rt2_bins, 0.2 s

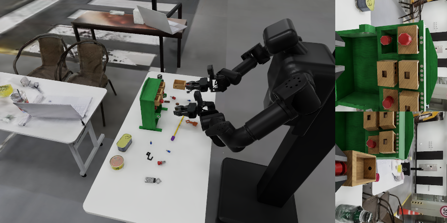R 473 -173 201, 97 5 -22, 6 -100 1, 20. L 508 7 138, 97 -1 -26, -1 -100 -1, 28. Camera 330 950 1042, 17 -70 -69, -97 -24 0

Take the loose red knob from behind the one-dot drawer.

0 128 128 128 128 128 128 233 147 135 139 127 123 137 190
